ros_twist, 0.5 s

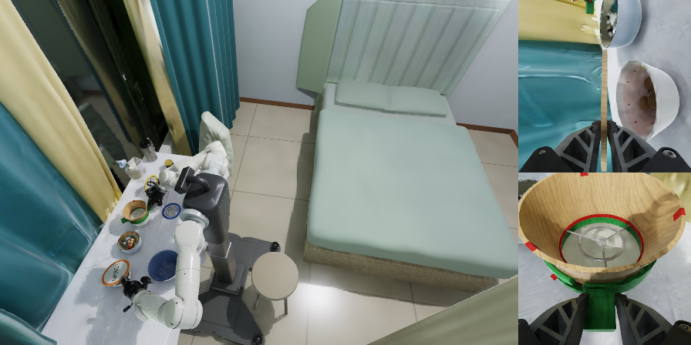R 434 -117 75, 52 48 -71, 67 -74 0, 24. L 368 333 131, 83 -45 -33, -29 15 -95, 5. Camera -374 658 1519, 10 -62 -78, -99 -16 0

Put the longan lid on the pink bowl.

right_twist: {linear: {x: 0.000, y: 0.000, z: 0.000}, angular: {x: 0.00, y: 0.00, z: 0.00}}
right_gripper: {position: 0.000}
left_twist: {linear: {x: 0.019, y: -0.008, z: 0.002}, angular: {x: 0.01, y: 0.03, z: -0.06}}
left_gripper: {position: 0.000}
